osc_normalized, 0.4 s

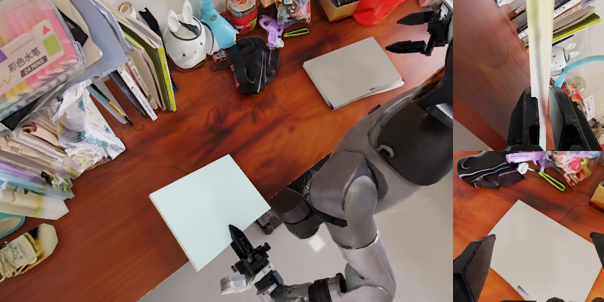R 170 -269 183, 72 34 -61, 41 -91 -3, 81. L 47 296 67, 100 -2 -2, 0 -50 86, 10. Camera 34 315 701, 25 -18 -95, -59 -81 0

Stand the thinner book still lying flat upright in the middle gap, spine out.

[0.000, 0.000, 0.000, 0.000, 0.000, 0.000, -1.00, 0.242, 0.053, 0.154, 0.435, 0.010, -0.007, 1.00]
